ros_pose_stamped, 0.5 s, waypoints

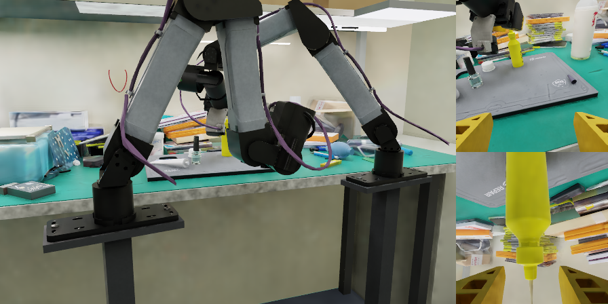R 407 -85 127, 61 -50 -62, 66 75 4, 41. L 121 -47 84, 94 -32 -8, -33 -94 -12, 65. Camera -582 382 238, 89 -42 -19, -43 -90 -1
right_pose: {position: {x: 0.4067, y: -0.0854, z: 0.1271}, orientation: {x: 0.323, y: 0.840, z: -0.137, w: 0.413}}
right_gripper: {position: 0.0406}
left_pose: {position: {x: 0.1215, y: -0.0465, z: 0.0835}, orientation: {x: 0.715, y: -0.164, z: 0.676, w: 0.072}}
left_gripper: {position: 0.0646}

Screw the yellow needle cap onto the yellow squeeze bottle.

right_pose: {position: {x: 0.4022, y: -0.0843, z: 0.1138}, orientation: {x: 0.335, y: 0.916, z: -0.068, w: 0.213}}
right_gripper: {position: 0.0417}
left_pose: {position: {x: 0.1215, y: -0.0465, z: 0.0834}, orientation: {x: 0.715, y: -0.164, z: 0.676, w: 0.072}}
left_gripper: {position: 0.0653}
